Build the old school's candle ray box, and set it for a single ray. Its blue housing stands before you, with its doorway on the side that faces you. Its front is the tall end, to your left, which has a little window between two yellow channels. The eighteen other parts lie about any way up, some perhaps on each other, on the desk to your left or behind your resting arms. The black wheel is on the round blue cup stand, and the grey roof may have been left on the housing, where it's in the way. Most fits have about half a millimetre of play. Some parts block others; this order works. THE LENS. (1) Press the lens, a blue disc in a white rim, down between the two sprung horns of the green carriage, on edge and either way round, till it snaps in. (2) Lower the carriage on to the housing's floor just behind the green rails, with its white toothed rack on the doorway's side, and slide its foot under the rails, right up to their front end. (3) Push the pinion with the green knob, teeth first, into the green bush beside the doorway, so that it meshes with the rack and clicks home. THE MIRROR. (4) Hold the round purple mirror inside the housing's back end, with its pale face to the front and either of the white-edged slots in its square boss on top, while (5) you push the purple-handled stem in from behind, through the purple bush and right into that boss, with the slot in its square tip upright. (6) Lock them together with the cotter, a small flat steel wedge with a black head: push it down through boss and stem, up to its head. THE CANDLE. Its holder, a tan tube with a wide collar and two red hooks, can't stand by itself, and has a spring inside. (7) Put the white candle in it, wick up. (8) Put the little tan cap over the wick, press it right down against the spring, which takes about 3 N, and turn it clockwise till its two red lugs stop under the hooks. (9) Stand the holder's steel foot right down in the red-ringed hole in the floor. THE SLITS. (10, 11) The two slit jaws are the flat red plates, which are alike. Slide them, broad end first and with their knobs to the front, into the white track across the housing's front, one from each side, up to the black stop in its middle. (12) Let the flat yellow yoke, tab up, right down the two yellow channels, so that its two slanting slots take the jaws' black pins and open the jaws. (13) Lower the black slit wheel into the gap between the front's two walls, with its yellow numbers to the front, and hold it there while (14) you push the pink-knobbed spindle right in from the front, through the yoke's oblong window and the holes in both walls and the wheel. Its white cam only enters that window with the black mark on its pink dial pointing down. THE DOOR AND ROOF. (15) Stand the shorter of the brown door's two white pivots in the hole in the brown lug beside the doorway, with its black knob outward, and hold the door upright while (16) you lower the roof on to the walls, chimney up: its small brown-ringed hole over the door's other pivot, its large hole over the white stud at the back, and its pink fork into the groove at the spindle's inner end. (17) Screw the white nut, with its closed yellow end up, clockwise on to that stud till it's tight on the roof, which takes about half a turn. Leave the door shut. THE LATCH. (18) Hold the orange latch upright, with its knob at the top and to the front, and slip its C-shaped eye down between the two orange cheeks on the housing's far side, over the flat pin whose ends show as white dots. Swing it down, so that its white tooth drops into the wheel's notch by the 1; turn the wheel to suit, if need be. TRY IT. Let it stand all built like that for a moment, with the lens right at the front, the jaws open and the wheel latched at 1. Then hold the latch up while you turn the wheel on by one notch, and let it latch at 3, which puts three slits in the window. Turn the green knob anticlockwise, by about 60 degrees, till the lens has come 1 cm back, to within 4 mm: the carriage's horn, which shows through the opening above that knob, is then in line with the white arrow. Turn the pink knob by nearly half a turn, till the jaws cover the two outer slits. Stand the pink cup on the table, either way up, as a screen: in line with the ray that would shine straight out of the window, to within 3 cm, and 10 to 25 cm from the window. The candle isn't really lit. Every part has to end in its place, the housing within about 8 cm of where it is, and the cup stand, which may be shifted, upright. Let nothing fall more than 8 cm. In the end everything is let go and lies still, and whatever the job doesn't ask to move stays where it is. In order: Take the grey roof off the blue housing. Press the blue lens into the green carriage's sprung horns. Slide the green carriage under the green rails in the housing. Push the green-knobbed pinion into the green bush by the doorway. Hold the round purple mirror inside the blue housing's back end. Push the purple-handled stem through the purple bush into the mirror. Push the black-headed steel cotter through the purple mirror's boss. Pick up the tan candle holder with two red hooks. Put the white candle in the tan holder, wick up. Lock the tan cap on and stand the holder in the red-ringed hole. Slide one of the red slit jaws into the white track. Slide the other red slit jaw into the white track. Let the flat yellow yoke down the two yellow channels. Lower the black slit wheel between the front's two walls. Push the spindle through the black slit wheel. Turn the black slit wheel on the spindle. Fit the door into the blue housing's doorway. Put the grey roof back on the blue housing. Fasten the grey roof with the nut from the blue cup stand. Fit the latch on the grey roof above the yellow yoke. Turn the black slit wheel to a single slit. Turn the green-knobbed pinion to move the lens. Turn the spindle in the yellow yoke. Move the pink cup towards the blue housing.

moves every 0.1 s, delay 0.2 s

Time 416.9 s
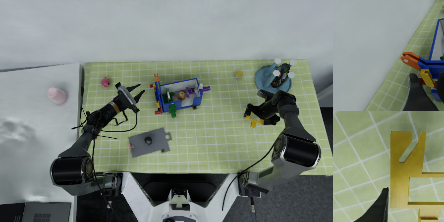C571 R588738321485599498591513462087 L462700348564528571554550432026

R468477512501511509490 L489464514504488494500
R462475513501512510490 L487458516505486492500
R459474513500513511490 L486457515505485491500
R458473514499513512490 L485458513504485491500
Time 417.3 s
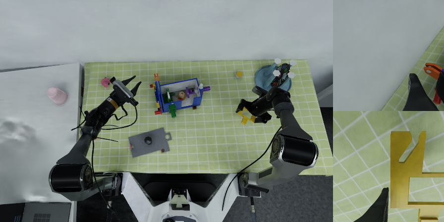C571 R577734324477597499585520452087 L459690352557521580564550441026

R459472513499512512490 L484460511503485491500
R459471513499512512490 L484466509501485491500
R459471513498512513490 L483471507499484491500
R460471513498512513490 L484476505497485492500
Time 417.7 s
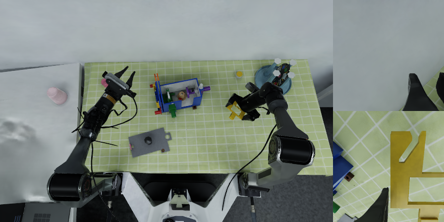C571 R564730327465594500575528440087 L454678356545512589577546455026

R460470514498511513490 L486481503495486493500
R460469514497511513490 L489485501493487493500
R461469513497510513490 L491489500492488492500
R462468513497510514490 L496491497490490491500
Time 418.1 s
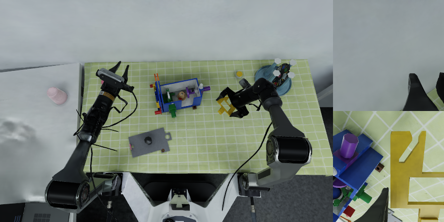C571 R551724331454589503562535430087 L449671357531513594587536467026

R462466513496510514490 L499493495489492490500
R463466514496509514490 L502494494490493489500
R464464514496509514490 L505495492490494489500
R464463513496509515490 L508495490489495488500
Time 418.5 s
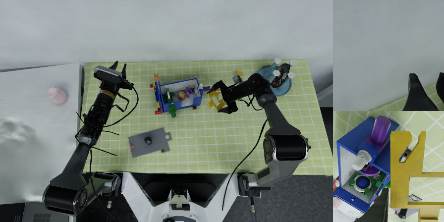C571 R539717336443582505549539422087 L448669357522521595593525473026

R465463513497509515490 L510495490489495487500
R465461513497508515490 L511496488489496488500
R465460513497507515490 L512496487489497488500
R465460514497507515490 L513497486489497489500
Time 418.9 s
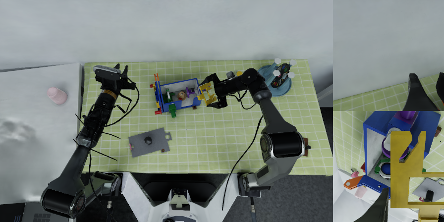C571 R527709340433573508534540415087 L450669353520530593597508477026

R464460513496507515490 L515497486489498488500
R463461512496506515490 L515497485489499488500
R463461512497506515490 L515496484490499489500
R462462510497506515490 L517496482489500489500
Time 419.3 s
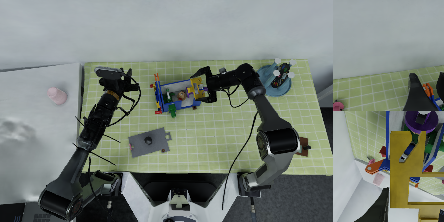C571 R516701344423564510521539410087 L454669349521540589598494480026

R461462510497505515490 L519496481489500489500
R461462509497505514490 L519497480488500489500
R460464508497504514490 L513497486492500492500
R459465506497504514490 L507496492496500496500
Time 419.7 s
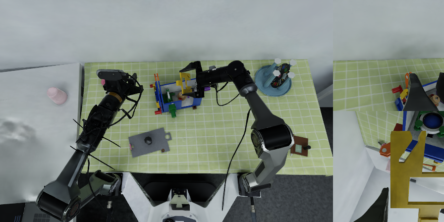C571 R503694348416553511510536407087 L459669344525548584596480482026

R459466505497504514490 L504496496
R458468503497504513490 L503495498
R458469502497504513490 L502495498
R461470501497503512490 L501495499
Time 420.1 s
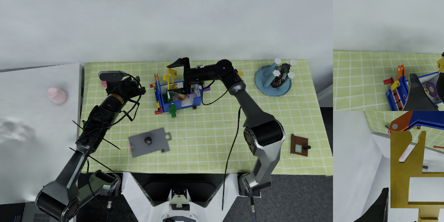C571 R489689350411543513501531405087 L461669341527551582595475484026

R473473501498502510490 L501496499
R478475500499502508490 L501497499
R480477499499502508490
R482478500500502507490
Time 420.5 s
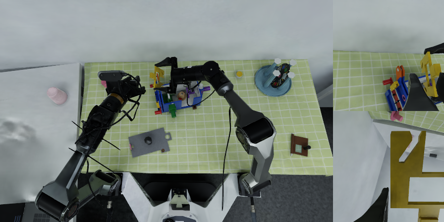C571 R477686350408536514496526404087 L462668341527551582595474484026

R483478499500501507490
R486478498500501506490
R489478499501501506490
R491478499501501506490
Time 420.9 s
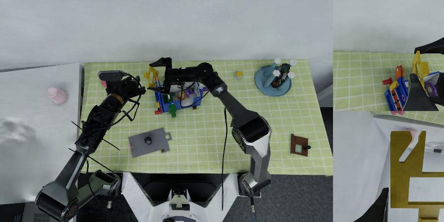C571 R471686350407533515493524403087 L462668341527551582595474484026

R491478499501500506490
R491477499501500505490
R492477499501500505490
R495478499501500505490
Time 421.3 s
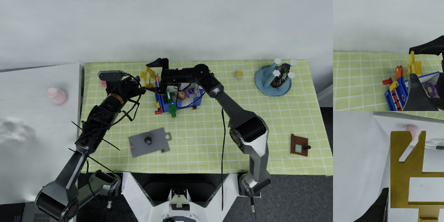C571 R468686350406531516491522403087 L462668341527551582595474484026

R498479499502500504490
R499479500502500504490
R500479500502500504490
R500479499502500504490
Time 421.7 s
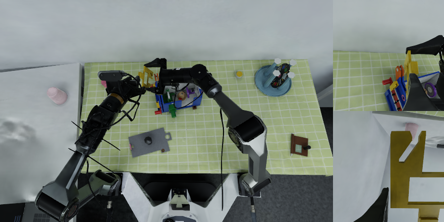C571 R466685350406530516490522403087 L462668341527551582595474484026

R500479499502499504490
R500482499502499503490
R501486499
R501492498
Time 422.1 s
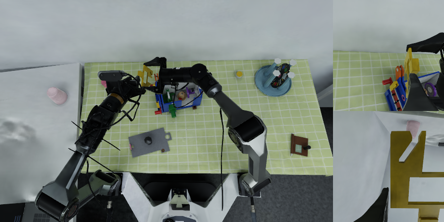C571 R466683350406528517490522403087 L462668341527551582595474484026

R501495498
R500497498
R500498498
hold
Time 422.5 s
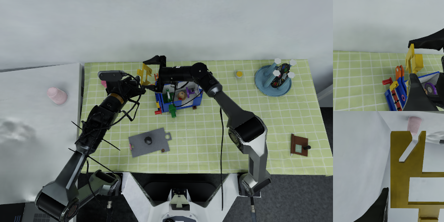C571 R466681350405527517490523403087 L462668341527551582595474484026

hold
hold
hold
hold
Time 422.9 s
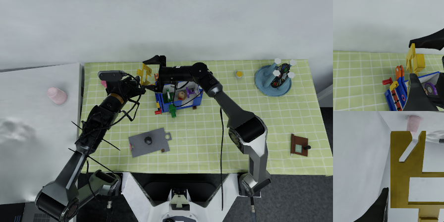C571 R466680350405527516490523403087 L462668341527551582595474484026

L502504509
L504506516
L504506516
L504507517501501500500
L503507516
L503506516
L503505513
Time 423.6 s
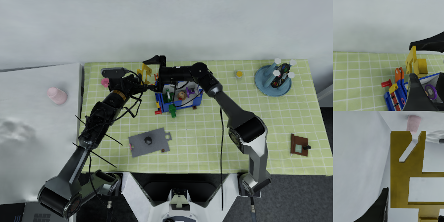C571 R466680350405527516490523403087 L463670344528551581595474484026

L502505512
L502504512
L502505512
L502505511
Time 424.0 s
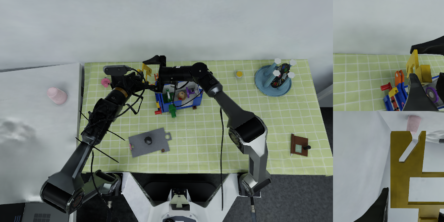C571 R466680350405527516490523403087 L464672347528551581595474483026

L502505511
L501503509
L500501507
L499501505
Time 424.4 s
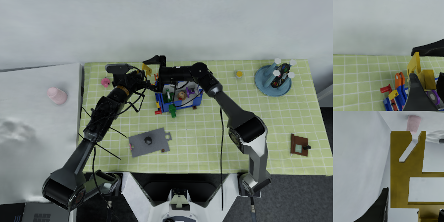C571 R466680350405527516490523403087 L465673349529551581595474483026

L499501505
L499501505
L500501504
L500501503
L500501502
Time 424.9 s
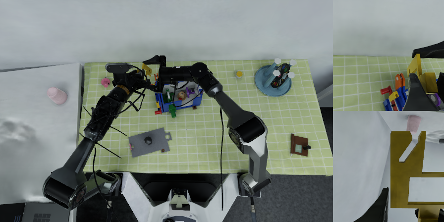C571 R466680350405527516490523403087 L465673350528551581595474483026

hold
hold
hold
hold
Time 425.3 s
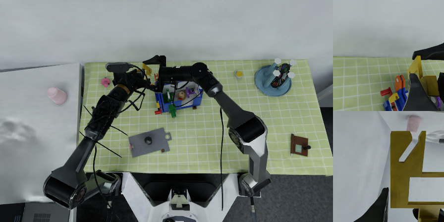C571 R466680350405527516490523403087 L465673351529550582595474483026

L499501499
L498501499
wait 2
L500501499500500499474
L500501499500500499474
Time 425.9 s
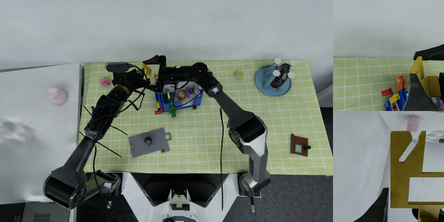C571 R466680350405527516490523403087 L465673351528550582595474483026

L500501499500500500490
L500501499500500500490
L500501499500500500490
hold
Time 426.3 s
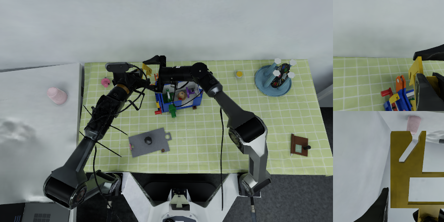C571 R466680350405527516490523403087 L465673351529550582595474483011

hold
hold
hold
R500499500500500501514
R500499500500500501513
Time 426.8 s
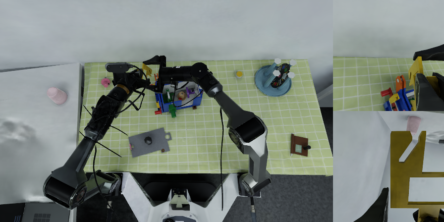C571 R466681350405527516490523403087 L465673351529550582595474483011

R500500500500501500509
L499498500
R501502501 L499497500
R501502502 L500497500
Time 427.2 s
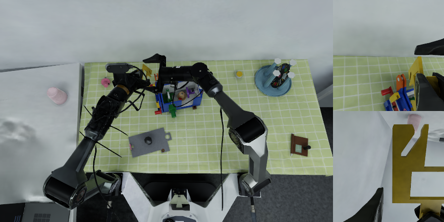C571 R466680350405526516490523403099 L465674351528551581595474483011

R504501501 L500498500
R508500500 L500498500
R513498499 L500498500
R517497500
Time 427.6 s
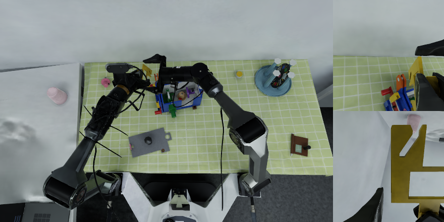C571 R466680349405526516490522403099 L465674351529550581595474483011

R515497501
R513497500
R511497499
R511497499
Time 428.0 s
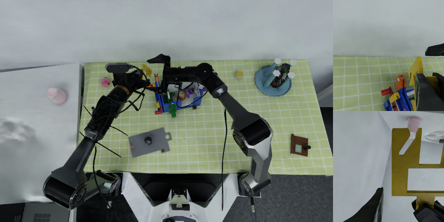C571 R470679349405527518489523403099 L465674351529550582595474483011

R511496499
R510496499
R510497499
R508497499
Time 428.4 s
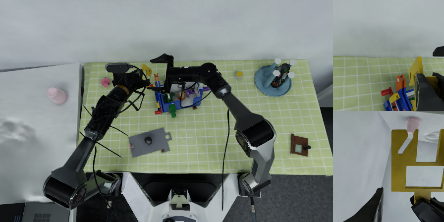C571 R473678348405527517489523403099 L465674351529550582595474483011

R506499500
R503499500
R502499500
R502499500
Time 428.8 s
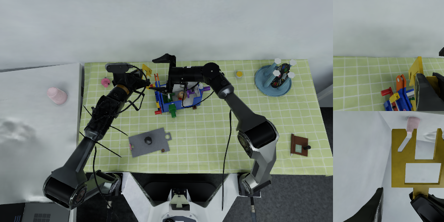C571 R475678348405527517489523403099 L465674351529550582595474483011

R502499501
hold
hold
hold
hold
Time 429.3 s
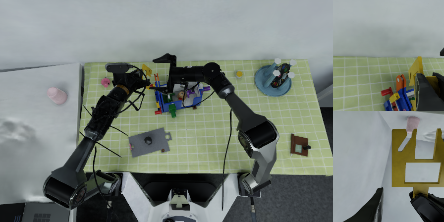C571 R476678348405527517489523403099 L465674351529550582595474483011

hold
R512496508500502501500 L507503497495498501490
R524493517500504501500 L514506494490497503490
R523493516500504501500 L513507495490497502490
R526491517501505501500 L510512498490494505490
R529489517501506501500 L508515500490492507490
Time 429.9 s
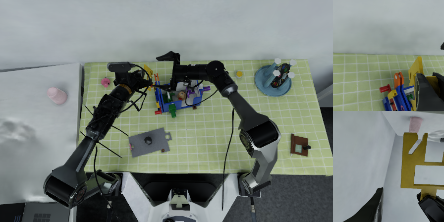C571 R480677351405526519487523404099 L467673350527554580596475485011

R533487519501507501500 L507515500490490508490
R535487521500507502500 L506517501491489509490
R535488522500507502500 L505519502492488509490
R534488521500507502500 L505520503493487510490
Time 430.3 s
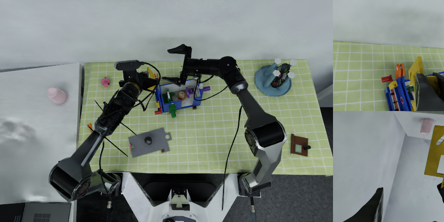C571 R491673357407525526479524405099 L470675349516563576598481495011

R534486521500507502500 L505521502494488509490
R532485520500506502500 L504520501495489508490
R528486517500506502500 L504518500496490507490
R523490514500505501500 L503515500497492506490
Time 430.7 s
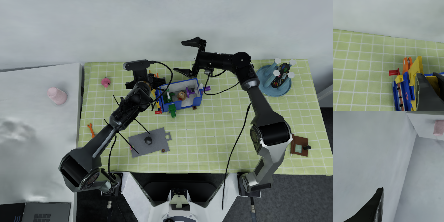C571 R503670365409523534471524407099 L473681349501569572599491508011

R513496509 L502517500499493505490
R505498504 L502518501499495504490
L501518501499496503490
R500501501 L500519499499497504490
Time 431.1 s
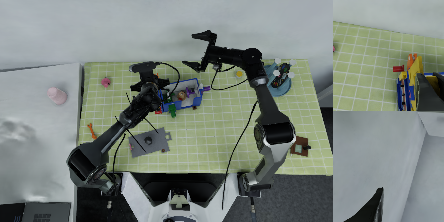C571 R510667369410521539466524409099 L474684349492571570599496515011

R500501502 L500517499499497504490
R499501502 L500517499499498503490
R500502502 L499517500499499502490
R500503501 L498517500
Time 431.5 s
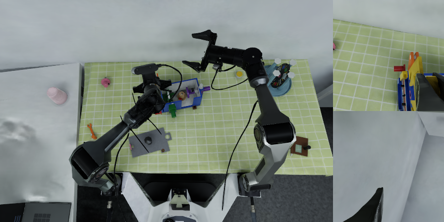C571 R510666369410521539466524409099 L475688349489570570598497518011

R499503501 L500515500
R500502501 L500511501
L500508501
L500507501
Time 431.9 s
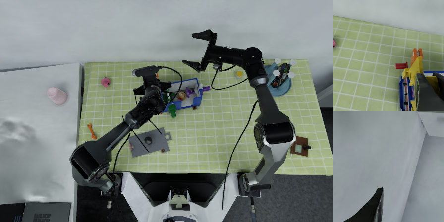C571 R510667369411522539466524409099 L474691349488571570598498519011

L500507501
L500507501
L500505501
L500504501
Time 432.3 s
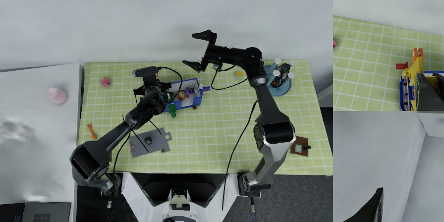C571 R510667369411522539466523409099 L474691349488571570598499519011

L500502500
hold
hold
hold
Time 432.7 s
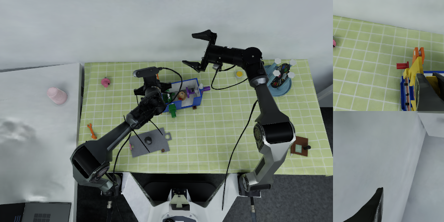C571 R510667369411522539466523409099 L474693349487571570598499519011

L500501500
L500502500
L500503500
L500504501
L500504501500499500490
L500503500
L500502500
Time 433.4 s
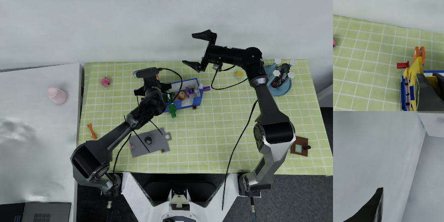C571 R510667369411522539466523409099 L474694349487571570598499519011

L500502500
L501502499
L501502499499500501490
L502502499
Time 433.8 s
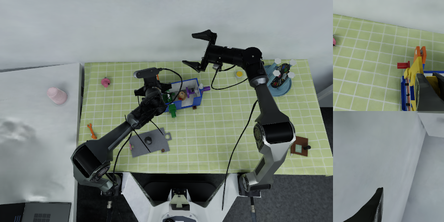C571 R510667369411522539466523409099 L474694349486571570598499520011

L502502499
L500502499
L499502500
L499502500
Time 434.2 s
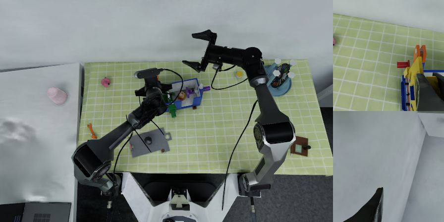C571 R510667369411522539466523409099 L475695349486571569598500519011

L499503500
L499503500
hold
hold
hold
